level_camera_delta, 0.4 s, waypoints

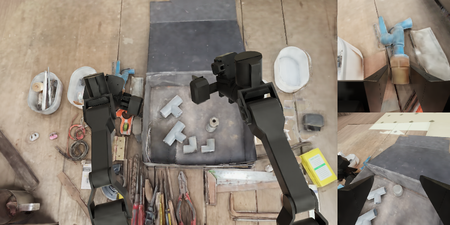R 77 711 331, -47 60 64, 87 22 43, 86. L -218 878 338, 2 81 58, 95 16 -26, 35. Camera 895, -5 96 29, 100 5 0

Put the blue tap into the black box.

R590494553506522525501 L502500500500499500465
